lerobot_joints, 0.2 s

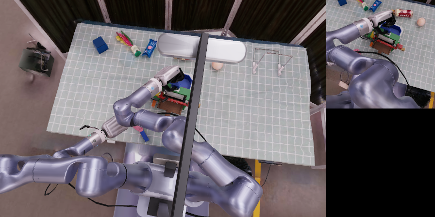R joints 143 -105 21 -34 -104 -99 67, 394 13 281, -6 -22 -97, 99 -16 -2, 14, tips -26 96 106, -46 109 133, -41 79 80, -55 82 68, -71 77 58. L joints 6 -59 -15 -116 -60 -39 -135, 207 255 100, -1 0 -100, 63 -78 0, 40, tips 11 98 125, 30 127 150, 33 77 94, 46 80 80, 63 78 73. Camera 20 15 1177, 28 4 -96, 14 -99 0
{"right_j1.pos": 143.2, "right_j2.pos": -105.0, "right_j3.pos": 20.5, "right_j4.pos": -34.4, "right_j5.pos": -103.9, "right_j6.pos": -98.6, "right_j7.pos": 67.4, "right_grip.pos": 14, "right_thumb_x.pos": -25.5, "right_thumb_y.pos": 95.9, "right_thumb_z.pos": 105.9, "right_index_x.pos": -46.0, "right_index_y.pos": 108.6, "right_index_z.pos": 133.2, "right_middle_x.pos": -41.5, "right_middle_y.pos": 78.6, "right_middle_z.pos": 80.2, "right_ring_x.pos": -55.1, "right_ring_y.pos": 82.1, "right_ring_z.pos": 68.0, "right_little_x.pos": -70.6, "right_little_y.pos": 76.8, "right_little_z.pos": 57.9, "left_j1.pos": 6.0, "left_j2.pos": -58.9, "left_j3.pos": -14.9, "left_j4.pos": -115.5, "left_j5.pos": -59.8, "left_j6.pos": -38.7, "left_j7.pos": -135.3, "left_grip.pos": 39, "left_thumb_x.pos": 10.8, "left_thumb_y.pos": 98.0, "left_thumb_z.pos": 125.4, "left_index_x.pos": 30.1, "left_index_y.pos": 126.9, "left_index_z.pos": 150.1, "left_middle_x.pos": 32.6, "left_middle_y.pos": 77.4, "left_middle_z.pos": 94.2, "left_ring_x.pos": 45.6, "left_ring_y.pos": 80.3, "left_ring_z.pos": 80.0, "left_little_x.pos": 62.6, "left_little_y.pos": 77.8, "left_little_z.pos": 72.8}

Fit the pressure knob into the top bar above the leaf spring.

{"right_j1.pos": 142.7, "right_j2.pos": -105.1, "right_j3.pos": 20.5, "right_j4.pos": -35.3, "right_j5.pos": -103.9, "right_j6.pos": -98.0, "right_j7.pos": 67.8, "right_grip.pos": 0, "right_thumb_x.pos": -25.7, "right_thumb_y.pos": 95.8, "right_thumb_z.pos": 106.2, "right_index_x.pos": -46.0, "right_index_y.pos": 108.6, "right_index_z.pos": 133.2, "right_middle_x.pos": -41.4, "right_middle_y.pos": 78.6, "right_middle_z.pos": 80.1, "right_ring_x.pos": -55.1, "right_ring_y.pos": 82.1, "right_ring_z.pos": 68.0, "right_little_x.pos": -70.6, "right_little_y.pos": 76.8, "right_little_z.pos": 57.9, "left_j1.pos": 6.0, "left_j2.pos": -58.9, "left_j3.pos": -14.9, "left_j4.pos": -115.5, "left_j5.pos": -59.8, "left_j6.pos": -38.7, "left_j7.pos": -135.3, "left_grip.pos": 45, "left_thumb_x.pos": 10.5, "left_thumb_y.pos": 98.5, "left_thumb_z.pos": 124.6, "left_index_x.pos": 30.1, "left_index_y.pos": 126.3, "left_index_z.pos": 150.0, "left_middle_x.pos": 32.6, "left_middle_y.pos": 77.4, "left_middle_z.pos": 94.2, "left_ring_x.pos": 45.6, "left_ring_y.pos": 80.3, "left_ring_z.pos": 80.0, "left_little_x.pos": 62.5, "left_little_y.pos": 77.8, "left_little_z.pos": 72.7}
